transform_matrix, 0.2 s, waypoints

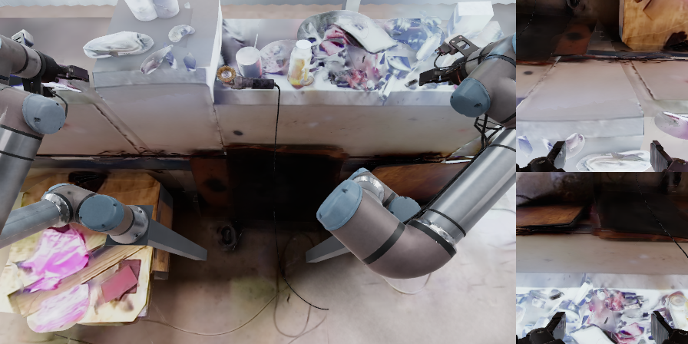R 373 -562 419, 46 0 -89, -1 100 0, 87. L 378 565 416, 48 2 -88, -2 100 1, 88. Camera -203 -17 1087, 37 0 -93, 1 -100 0
right matrix: -0.886 -0.009 0.464 0.373 -0.009 1.000 0.002 -0.562 -0.464 -0.003 -0.886 0.419; gripper: 0.087
left matrix: -0.878 -0.015 0.479 0.378 -0.006 1.000 0.020 0.565 -0.479 0.015 -0.877 0.416; gripper: 0.088

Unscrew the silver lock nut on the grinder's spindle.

left matrix: -0.919 0.022 0.393 0.437 0.030 0.999 0.016 0.483 -0.393 0.026 -0.919 0.380; gripper: 0.076
